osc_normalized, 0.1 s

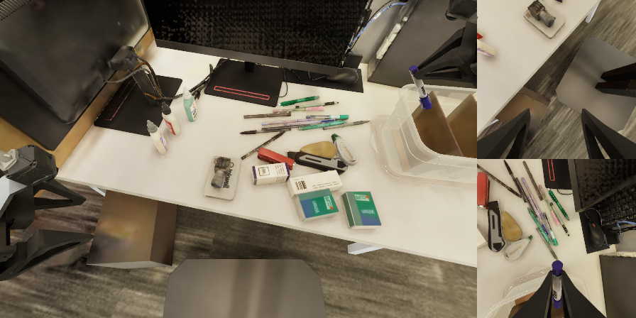R 537 -295 220, 45 36 -82, 88 -36 32, 9. L 292 243 171, 24 -43 -87, -87 -50 0, 56. Base. Camera 219 26 461, 50 0 -87, 0 -100 0

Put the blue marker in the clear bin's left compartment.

[-0.003, -0.029, -0.003, 0.102, -0.009, 0.009, 1.00, 0.000, 0.000, 0.000, 0.000, 0.000, 0.000, -0.14, 0.000, 0.000, 0.000]
